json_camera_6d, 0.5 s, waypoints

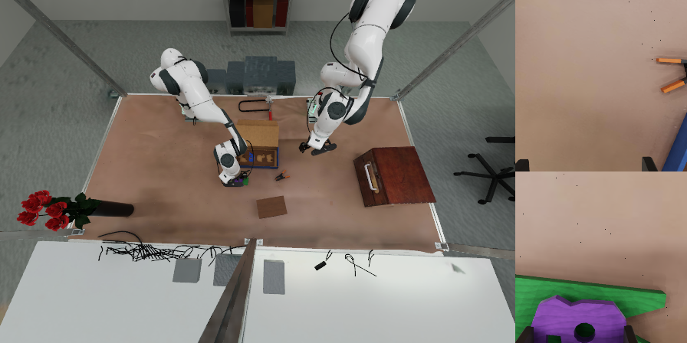R -137 50 1074, 2 31 95, -100 1 2, 66. L 305 -132 905, 2 31 95, -95 30 -8, 79. Camera 1063, -1 -31 -95
{"right": {"position": [-0.137, 0.050, 1.074], "rotation": [-0.002, 0.952, -0.307, -1.000, 0.006, 0.024], "gripper": 0.066}, "left": {"position": [0.305, -0.132, 0.905], "rotation": [0.315, 0.900, -0.301, -0.949, 0.304, -0.083], "gripper": 0.079}}

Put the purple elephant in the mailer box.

{"right": {"position": [-0.140, 0.041, 1.044], "rotation": [-0.003, 0.951, -0.308, -1.000, 0.003, 0.020], "gripper": 0.025}, "left": {"position": [0.305, -0.132, 0.905], "rotation": [0.313, 0.901, -0.300, -0.950, 0.303, -0.083], "gripper": 0.080}}
